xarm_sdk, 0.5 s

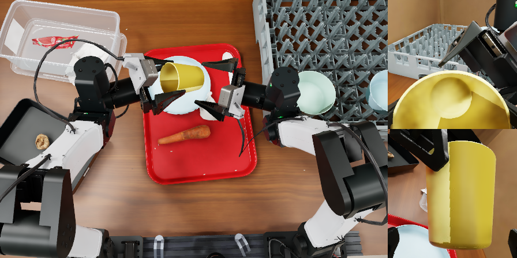R 372 -6 188, 28 96 -4, 72 -18 67, 92. L 373 61 220, 32 -94 -12, -95 -33 -1, 75. Camera 43 32 891, 30 -2 -95, -3 -100 1
right.set_servo_cartesian([372.1, -6.5, 188.3, 93.4, -48.2, 161.2])
right.set_gripper_position(845)
left.set_servo_cartesian([372.9, 60.7, 219.9, -177.5, -83.4, -73.6])
left.set_gripper_position(690)

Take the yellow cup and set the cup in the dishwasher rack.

right.set_servo_cartesian([382.3, 13.7, 190.7, 92.6, -47.6, 160.7])
right.set_gripper_position(850)
left.set_servo_cartesian([373.0, 60.7, 219.7, -176.4, -83.3, -74.6])
left.set_gripper_position(632)
